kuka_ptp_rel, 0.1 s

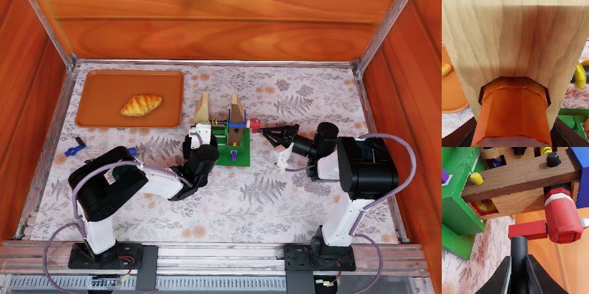R joints 1 107 30 63 -62 -90, 365 -162 114, 47 87 -13, 26 0 97, 14. L joints -54 106 42 42 -49 -18, 360 43 117, 96 -4 -26, -4 -100 1, 42. Camera -146 5 957, 48 -2 -88, 0 -100 3

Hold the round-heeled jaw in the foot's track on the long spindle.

R: PTP_REL {A1 -0.02, A2 -0.59, A3 -0.66, A4 0.11, A5 -0.05, A6 0.01}
R: GRIP(0.0)
L: GRIP(0.0)
